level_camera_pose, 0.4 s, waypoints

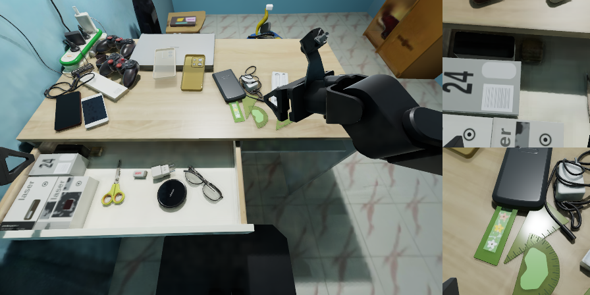R 137 270 299, -41 57 72, 87 0 50, 71. L -435 313 149, -7 77 63, 99 0 10, 65. Base. Camera 423, 0 87 50, 100 0 0
R534567325459557572587500550071 L391578287493577563599500510065 B500500500

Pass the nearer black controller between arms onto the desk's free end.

R534567325459557572587500550072 L391581290493577563599500511066
